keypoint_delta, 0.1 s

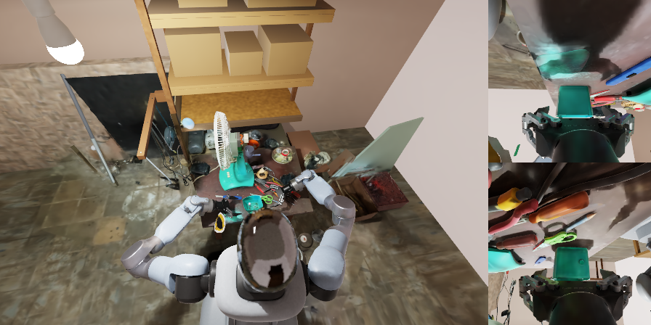R 162 1152 613, -85 43 -30, 34 0 -94, 103. L 0 1152 571, 88 43 20, -22 -1 98, 103. Camera 1216, 2 78 62, 100 -2 0

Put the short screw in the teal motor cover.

R498498501499500503502501495 L501499500500500503502500495
